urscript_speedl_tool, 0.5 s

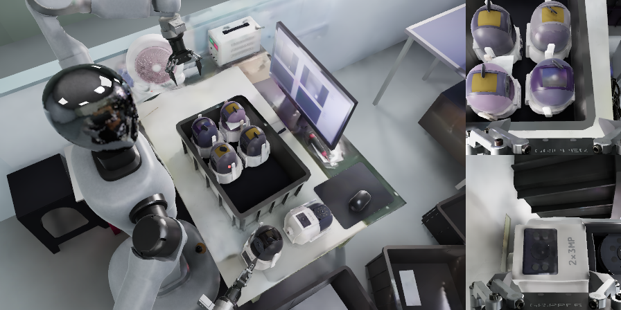R 74 1272 301, 51 25 82, 25 -96 14, 88. L -168 938 911, 20 93 -32, -85 0 -53, 101. Camera 1346, 0 85 52, 100 0 0

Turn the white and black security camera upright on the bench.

speedl(in_tool([0.003, 0.019, -0.078, 0.01, 0.00, 0.01]), a=5) # right
rq_move(0) # right
speedl(in_tool([0.000, 0.000, 0.000, 0.00, 0.00, 0.00]), a=5) # left
rq_move(0) # left
